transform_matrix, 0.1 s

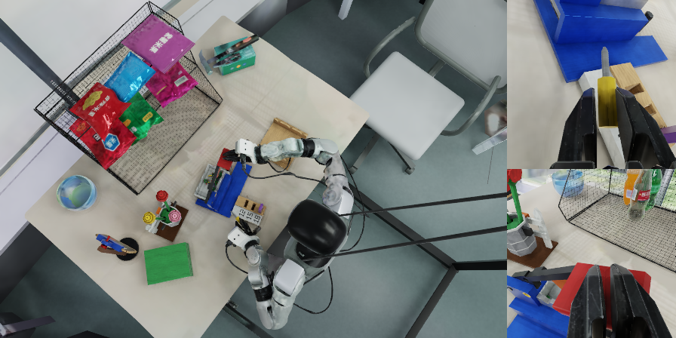R 391 -60 202, 76 56 -32, 58 -81 -2, 7. L 238 77 68, 79 -39 -47, -18 -89 43, 13. Camera 93 189 1331, 17 -23 -96, -80 -60 0
right matrix: 0.272 0.584 0.765 0.391 0.175 -0.812 0.557 -0.060 0.946 -0.017 -0.323 0.202; gripper: 0.007
left matrix: 0.585 -0.183 0.790 0.238 0.250 -0.886 -0.390 0.077 0.772 0.425 -0.473 0.068; gripper: 0.013

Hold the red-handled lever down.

right matrix: 0.256 0.636 0.728 0.395 0.202 -0.772 0.603 -0.072 0.945 -0.008 -0.326 0.166
left matrix: 0.573 -0.093 0.814 0.247 0.385 -0.847 -0.367 0.070 0.724 0.524 -0.449 0.073; gripper: 0.000
